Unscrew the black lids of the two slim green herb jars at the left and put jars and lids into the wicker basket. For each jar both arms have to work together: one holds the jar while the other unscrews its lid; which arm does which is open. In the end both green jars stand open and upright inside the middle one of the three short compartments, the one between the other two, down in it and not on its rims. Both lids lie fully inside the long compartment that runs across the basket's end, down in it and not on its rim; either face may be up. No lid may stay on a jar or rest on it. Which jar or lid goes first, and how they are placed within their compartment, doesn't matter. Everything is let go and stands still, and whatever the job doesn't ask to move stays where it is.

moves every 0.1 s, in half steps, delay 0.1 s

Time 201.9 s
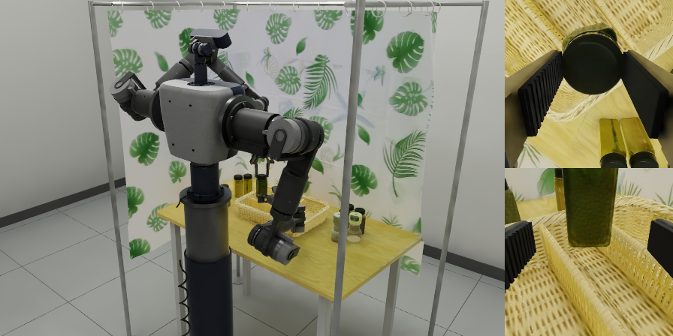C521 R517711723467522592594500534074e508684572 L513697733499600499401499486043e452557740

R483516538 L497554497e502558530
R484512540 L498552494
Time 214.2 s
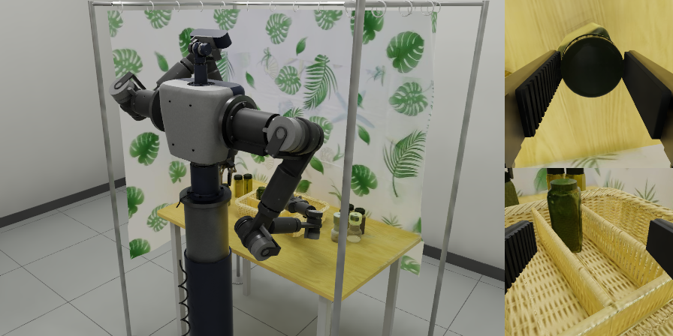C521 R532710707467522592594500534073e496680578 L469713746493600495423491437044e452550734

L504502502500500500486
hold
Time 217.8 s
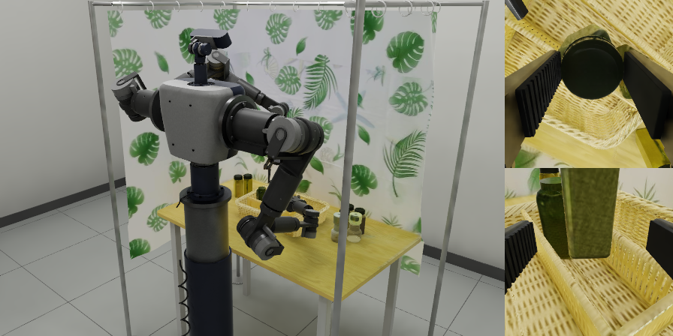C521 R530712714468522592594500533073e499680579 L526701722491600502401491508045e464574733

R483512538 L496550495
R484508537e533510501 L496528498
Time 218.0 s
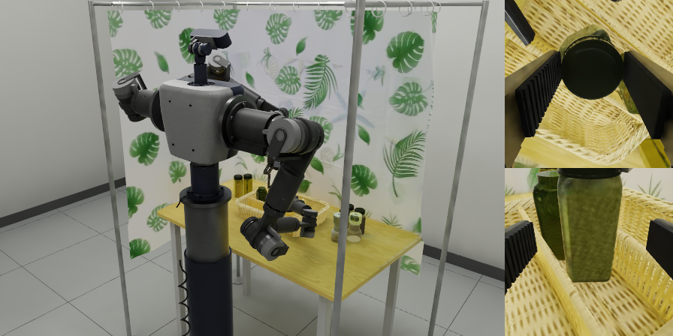C521 R529715718467522592594500533073e502681579 L526706721491600500401491508045e465579734

R486506536e542514493 L497508500e491530521
R490510516499496498485 L500502500e490530525
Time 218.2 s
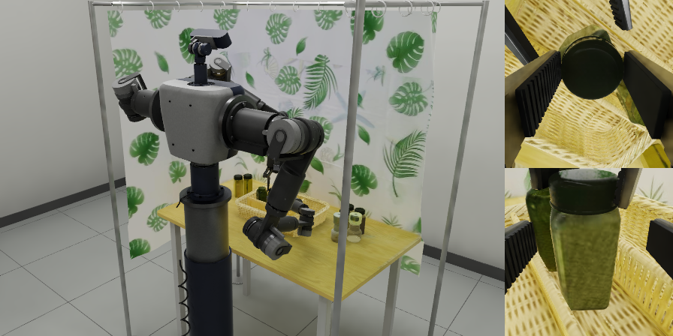C521 R527715722468521592594500533073e504682580 L526708721491600501401491508045e465581735

R498502504500498500485 L502506496
R501500502500500500461e530512477 L500504497
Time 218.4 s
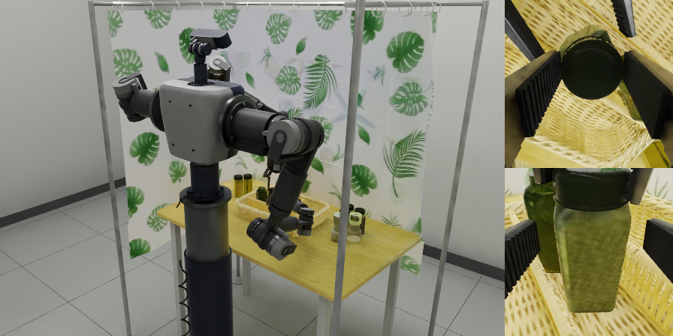C521 R526716724467522592594500534063e507683579 L526709721491600501401491508045e464584737

R500500500500500500474e539516469 L500504500
R493504495500496497485
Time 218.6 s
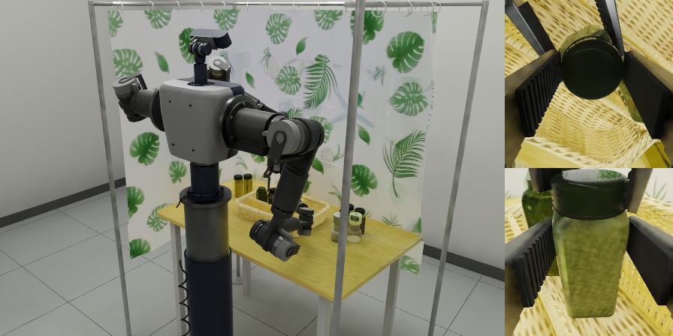C521 R527715724467521592594501533045e509684578 L526709721491600501401491508045e464584737

R497504497499498498487 Le497510508
R501500502502500499487 Le495508507
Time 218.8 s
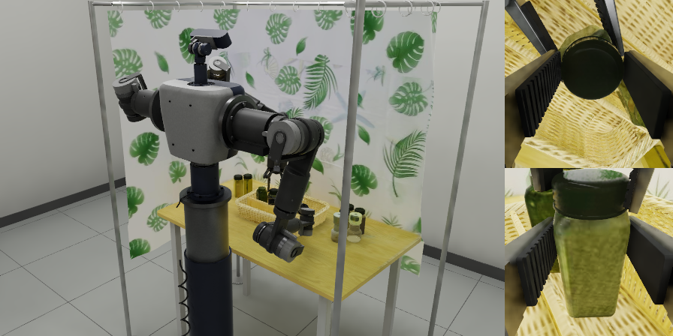C521 R526716724466522592594501534044e511684577 L526709721491600500401491507045e464585737

R500498500502500499487
hold
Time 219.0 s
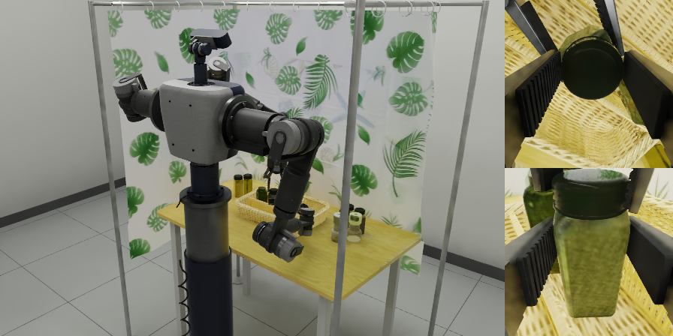C521 R526716724467521592594501534044e511684577 L526709721491600500401491508045e464586737

hold
hold
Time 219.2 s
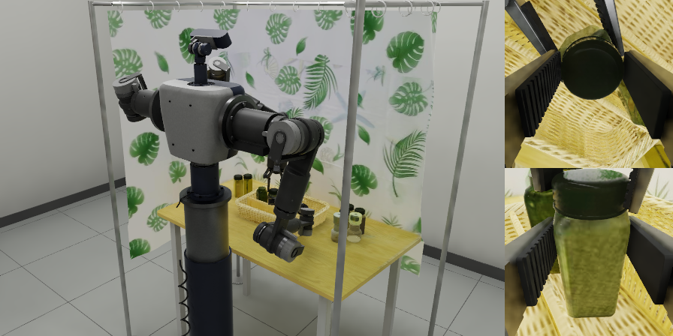C521 R526715724467521592594501534044e511684576 L526709721491600500401491508045e464586737

hold
hold
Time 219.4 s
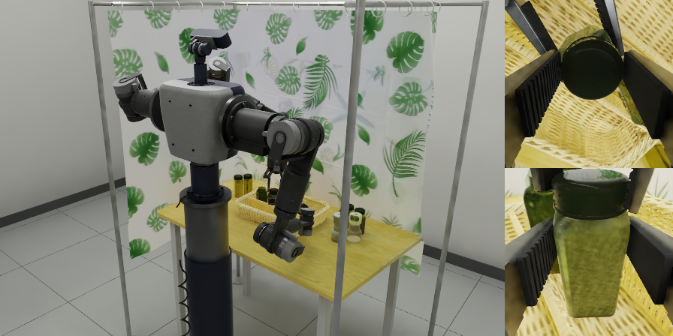C521 R526715724467521592594501534044e512685576 L526709721491600500401491508045e464586737

hold
L500500500500470500490
L500498500500440500490
L500498500500418500490
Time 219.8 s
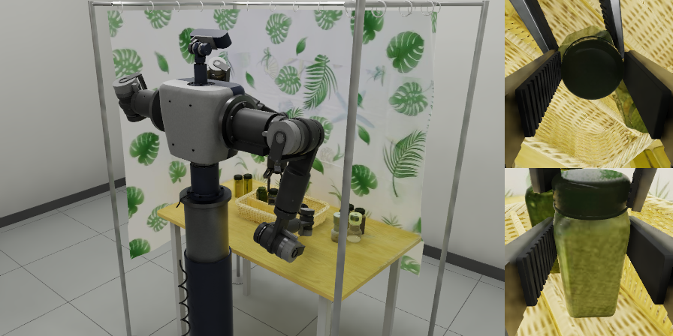C521 R526715724466521592594501534044e512685576 L526709721491600499401491492045e463586738

L500498500500400500490
L501498502500396500490
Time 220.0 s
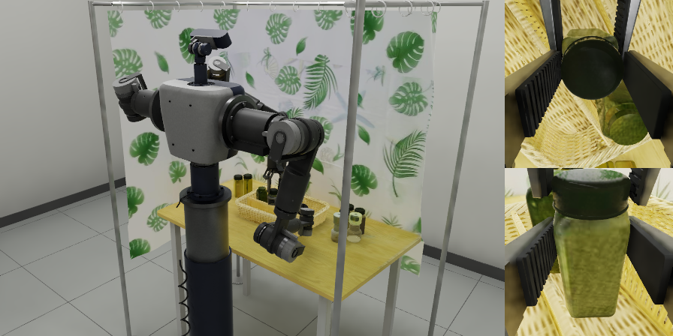C521 R526715724466521592594500535044e512685576 L526709721491600496410491457045e463584738

L503496503500398500490
L501494504500398500490e486486514
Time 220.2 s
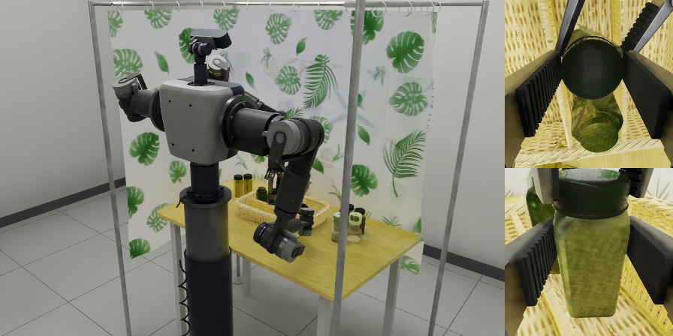C521 R526715724466521592594500534044e512685576 L527709721493600493435491424045e462583739

L500494503500398500490e485484516
L500496500500416500490
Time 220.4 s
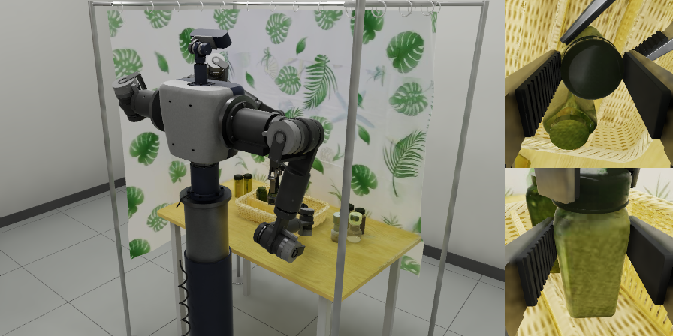C521 R526716724466522592594500534044e512685576 L527708721496600492471491405045e461581740

L498496504501432502490
L498498501500466500490e494496508
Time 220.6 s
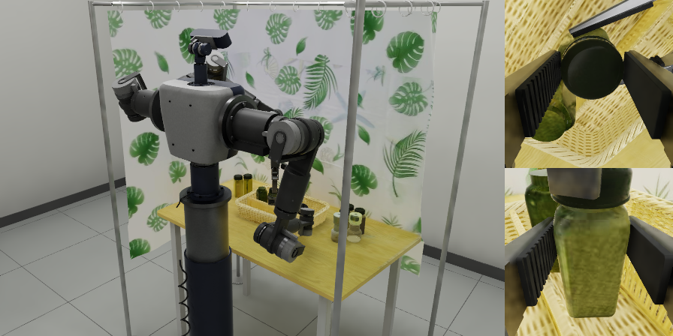C521 R526716724466522592594500534044e512685576 L527708722499600491502491400045e460578740

Le493506511
hold
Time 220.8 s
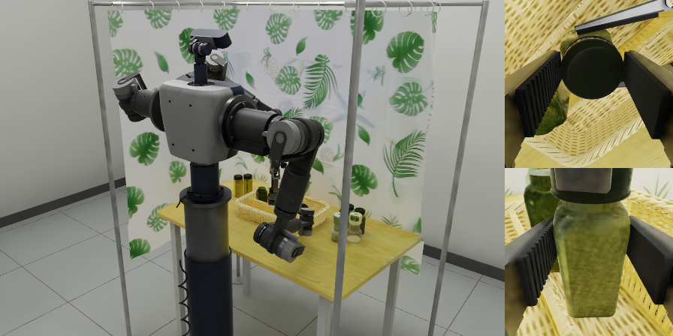C521 R526716724467522592594500534044e512685576 L528708722500600492510492401045e460577741

hold
hold
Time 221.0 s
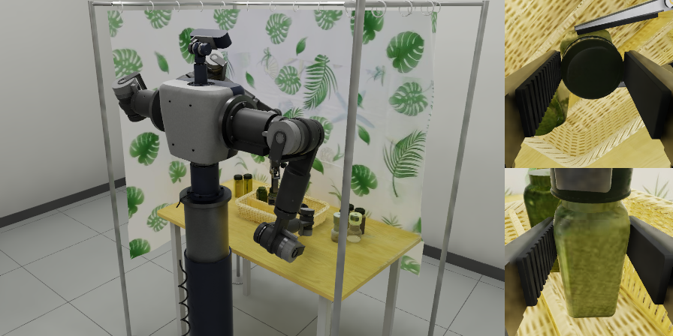C521 R526716724467522592594500534044e512685576 L528708722500600491510491401045e459578741

R500500500500500500514 L500472500
R500500500500500500514 L500444500
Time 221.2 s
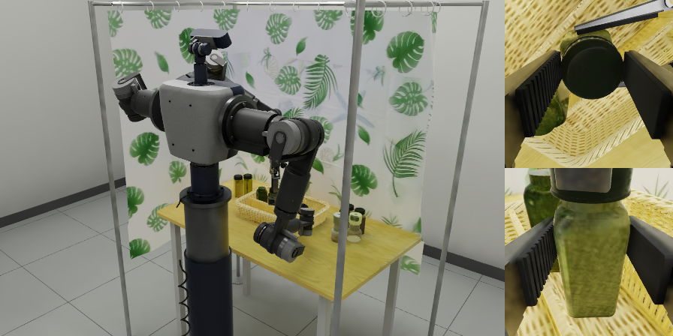C521 R526716724467522592594500534044e512685576 L527707722500600491510491401045e459577741

R500500500500500500530e527508482 L531436505500512494490
R500500500500500500522e534510479 L557440514501524489490
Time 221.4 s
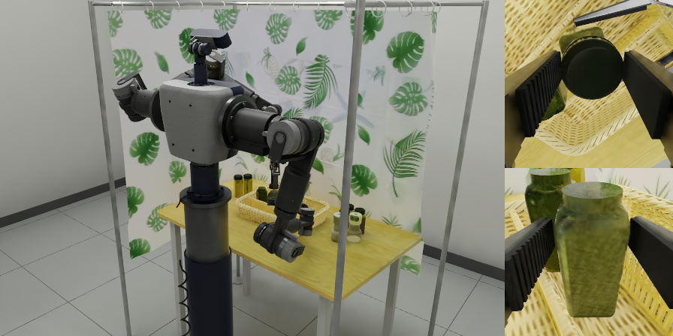C521 R526715724467521592594500534057e513685576 L528701721500600491508491401045e458574741

R508496469499498498514 L582464507499536483490e505526503
R520482443 L599484499499548477490e516548497
